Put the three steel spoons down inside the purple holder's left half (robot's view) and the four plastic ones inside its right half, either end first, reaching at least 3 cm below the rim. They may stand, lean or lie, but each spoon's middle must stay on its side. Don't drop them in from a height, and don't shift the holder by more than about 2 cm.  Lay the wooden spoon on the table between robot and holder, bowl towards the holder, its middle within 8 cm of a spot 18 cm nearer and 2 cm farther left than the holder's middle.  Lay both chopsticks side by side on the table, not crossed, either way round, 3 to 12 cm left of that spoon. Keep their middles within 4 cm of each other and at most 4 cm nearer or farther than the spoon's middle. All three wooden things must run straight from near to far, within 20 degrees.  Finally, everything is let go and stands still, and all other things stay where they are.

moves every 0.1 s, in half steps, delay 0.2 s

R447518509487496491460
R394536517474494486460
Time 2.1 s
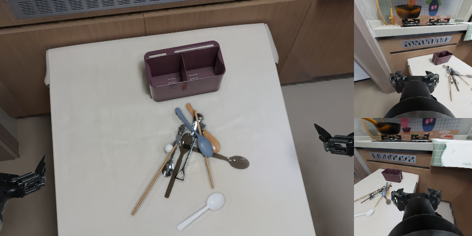C570 R583742343466558574591500541103e606686200 L419739322508558581599504488104e452691178

R357528530474488486460
R362530530472490484460
R366536528470490483460e716380793
R378568509457490470471e664360848
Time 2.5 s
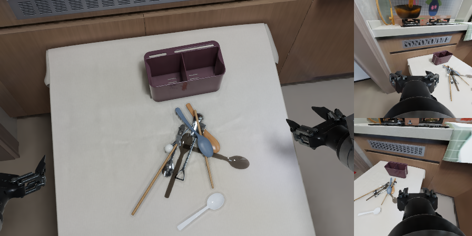C570 R559747348467571562589501546051e610688218 L419739322508558581599504488104e452691178

R384600492447492461487e574362866
R409614494446492451500e493370852
R435614506452494448500e431386808
R443604525460494451500e386402760
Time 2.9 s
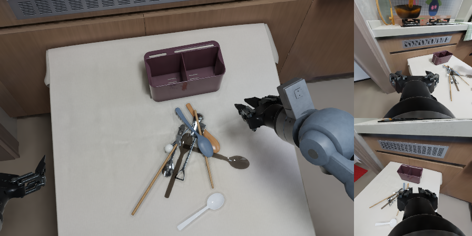C570 R528753350464582545585508552023e620676259 L419739322508558581599504488104e452691178

R444586543473494461500e363428695
R439562554487494475500e365458622
R440562535488498485500
R429562526486498489500
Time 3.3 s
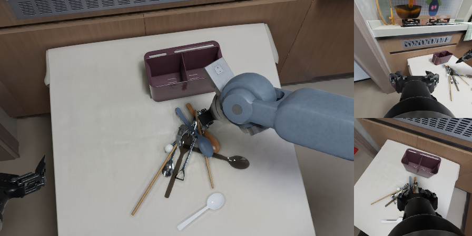C570 R513771352483596524583501555023e601664296 L419739322508558581599504488104e452691178

R463538521491500492500e413478539
R502510523e469482518
R517502514
R503500502
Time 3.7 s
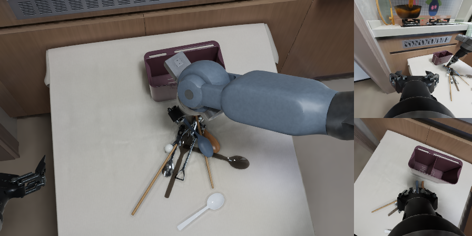C570 R503779354487598517582501557023e583662305 L419739322508558581599504488104e452691178

hold
hold
R500504504
R497510508502498501500
R497510508
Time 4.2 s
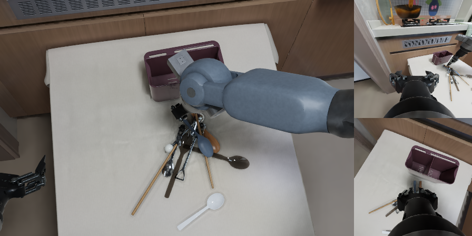C570 R504779356488598517583500556023e583661306 L419739322508558581599504488104e452691178

R498512506e478474519
R497514505e473470523
R502508511
R503512507
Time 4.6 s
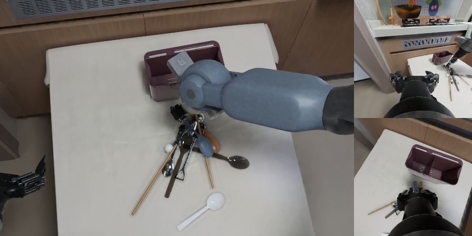C570 R503781356487598517582501557023e580659307 L419739322508558581599504488104e452691178

R500514504
R499514502e477486509
R500514500e476482511
R502512508
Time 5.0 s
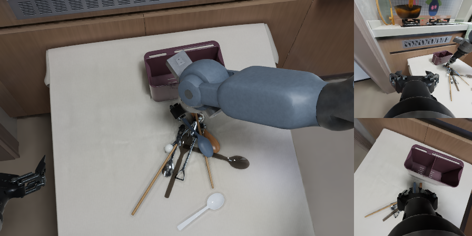C570 R503784357487598517583501556023e577658308 L419739322508558581599504488104e452691178

R500510507
R501512503
R498516499
R498516499e479496503
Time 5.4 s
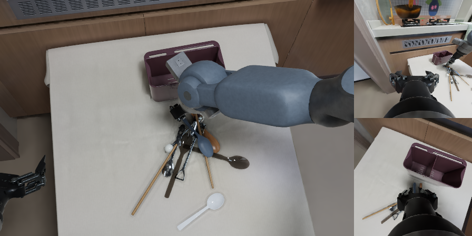C570 R503785358487598518582500557023e574656309 L419739322508558581599504488104e452691178

R499512502e480492506
R502506508
R501506506
R499508502
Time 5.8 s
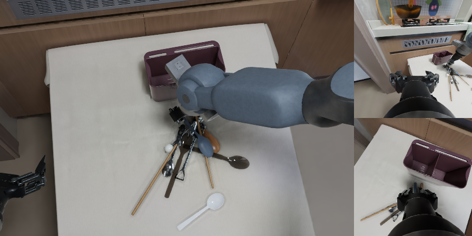C570 R503788358487598518582500557023e572656310 L419739322508558581599504488104e452691178

R498510499
R498510499
R500510500e485496502
R500508500e485496502
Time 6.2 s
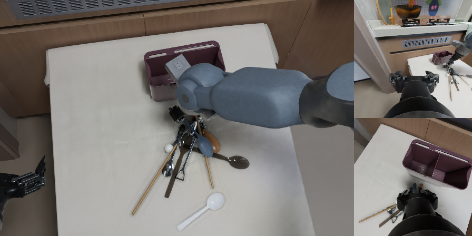C570 R503789359487598518582500557023e570656309 L419739322508558581599504488104e452691178

R500500500
R500500500
hold
hold
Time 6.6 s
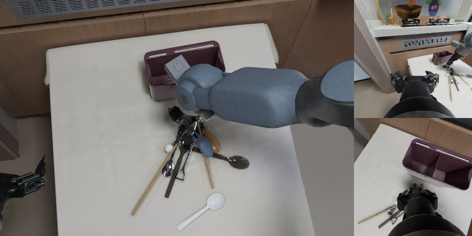C570 R502790359487598518582500557023e569656310 L419739322508558581599504488104e452691178

R500500500500500500477
R500500500500500500477
R500500500500500500486
R500500500500500500490
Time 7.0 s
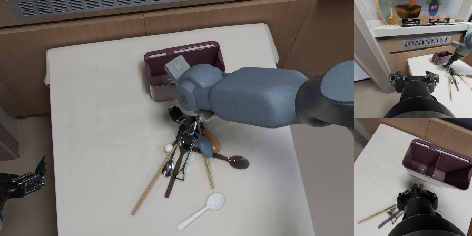C570 R502790359487598518582500557013e569656310 L419739322508558581599504488104e452691178

R500500500500500500490
R500500500500500500490
R500476500
R500450500
R496434502
R492434497
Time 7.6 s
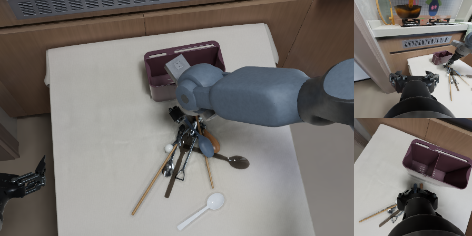C570 R503786359488598518583500556012e571653311 L419739322508558581599504488104e452691178

R493462496
R495486497
R500500496
hold
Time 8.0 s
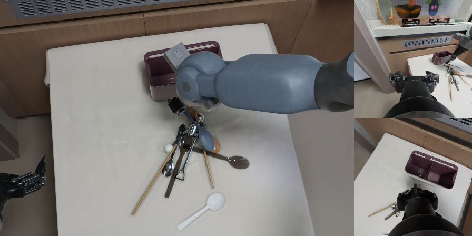C570 R502778359487598518582500557012e576648313 L419739322508558581599504488104e452691178

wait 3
R504464524521506508490
R509426549543512518490
R508408550549514524490
R499408539546512525490
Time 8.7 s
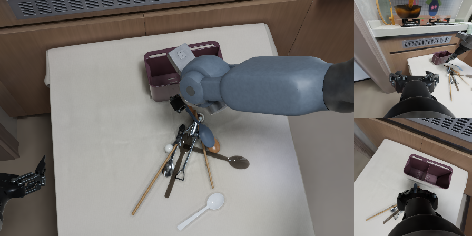C570 R505771366484592535585496552012e582647313 L419739322508558581599504488104e452691178

R500410540547512523490e563512479
R504410545548512521490e552522474
R506422542547514523490
R509426546547514523490
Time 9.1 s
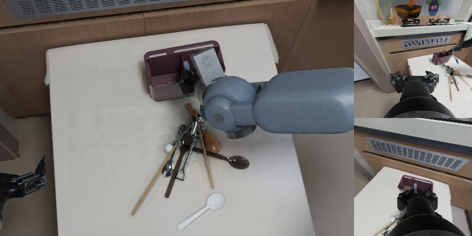C570 R506751377475570567591493541012e596646310 L419739322508558581599504488104e452691178

R514434549547514523490
R517442551548516521490
R520468551546516520490e474570469
R515486550546514520490e459590460
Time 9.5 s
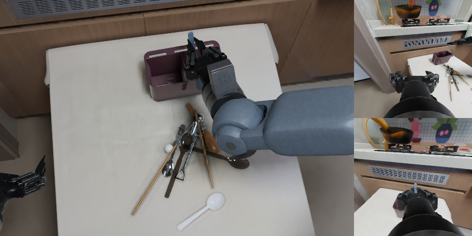C570 R509735389475537589596496529012e597654306 L419739322508558581599504488104e452691178

R524546530528512511490
R517588511511508502490
R512592500e462576445
R510582499e468574439
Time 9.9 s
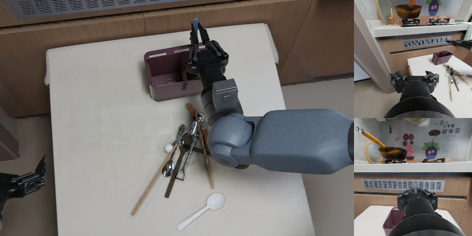C570 R510740394478514596597500522012e590668298 L419739322508558581599504488104e452691178

R517570499
R510552499
R506538502
R506536499e479534463
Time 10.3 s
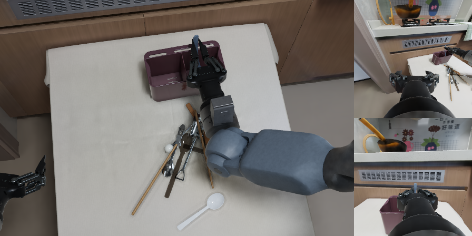C570 R510753394478514597598500522012e583679290 L419739322508558581599504488104e452691178

R506522499e491526470
R510514499
hold
hold
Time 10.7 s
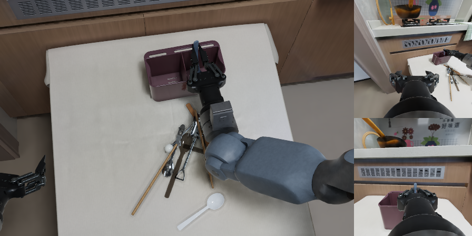C570 R511758393479514597598499521012e579683286 L419739322508558581599504488104e452691178

hold
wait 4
R500500500500500500514 L522500495489494481460
R500500500500500500512 L543502489477488462460
R513480454500500500510 L572508491473498468460
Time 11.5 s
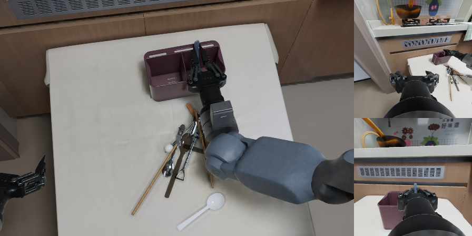C570 R511758394479514597598499521013e582683285 L421741321510561579599497490095e449690178

R524460406e605502465 L591526487471508482460e295410475
R547470393488492500500e643492451 L606554475471524508460e271392494
R567484398478490500500 L621584456467538529471e294400537
R592480419477490495500 L630590453472546532487
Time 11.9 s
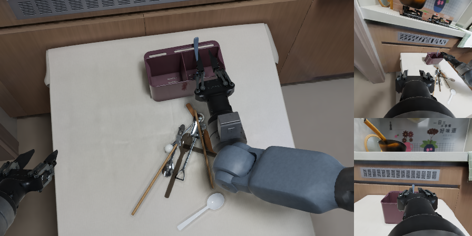C570 R516753383479515597598498522022e593681283 L434742321519569570598482491044e436686181

R588484419474488495500 L616572475481542530500
R591486418474488495500e624432447 L597570482484534525500
R594488420475488494500e613428442 L588572481483530520500
R597490419475490494500 L577576483482522513500e475496629
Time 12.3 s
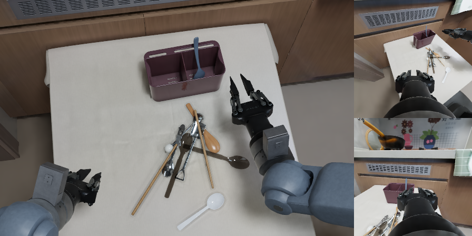C570 R538751366473534590595498530022e624668274 L460761313520585549593500463024e405672199

R597488422475490494500 L564572489486516510500
R595488423474490493500 L562576488486512507500
R597490422475490491500 L565576487485510505500e527524591
R598486425477488492500 L530546498492506505500
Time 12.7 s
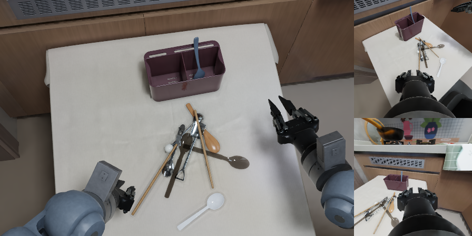C570 R557750352470549582593499536022e641653265 L474774309519591537588501452024e401672219

R601488424477488492500 L502516504
R561492456486494496500e528442461 L492502505
R517498485 Le493490515
R492500495 Le493490515
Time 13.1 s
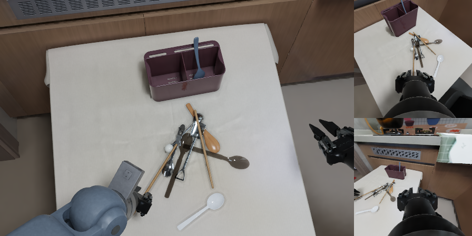C570 R576748339467563570591500543022e652633256 L481782308519593532586500449024e404674229

R496502495 L496500502
hold
R499502497
hold
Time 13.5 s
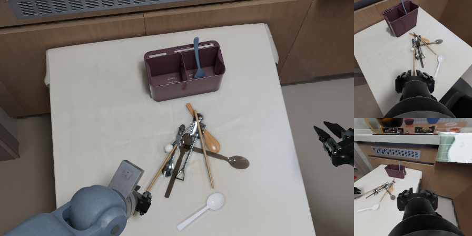C570 R577748338467563570590501543022e653632254 L480781309518593532586501449024e403673231

hold
hold
hold
hold
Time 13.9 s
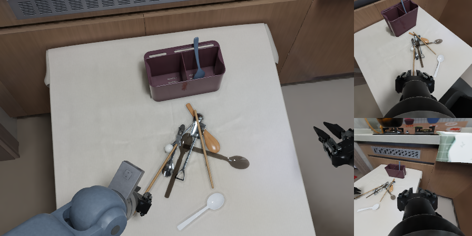C570 R577748337467564570590501543022e653632254 L481782308519593532586500449024e403673231

hold
L503504502
L507510504
L508508503
L507508504e493484536
L506512506e494480543
